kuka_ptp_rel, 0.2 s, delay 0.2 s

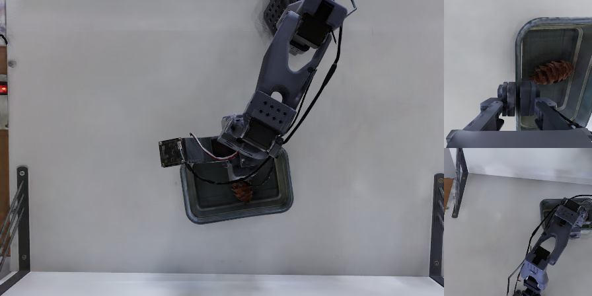R joints 27 2 -7 84 128, 207 -106 77, 19 -13 -97, 97 16 16, 7. Camera 156 -128 729, 7 1 -100, -2 100 1

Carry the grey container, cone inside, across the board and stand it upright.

PTP_REL {A1 6.35, A2 -0.97, A3 2.72, A4 -1.06, A5 0.62}
GRIP(0.0)
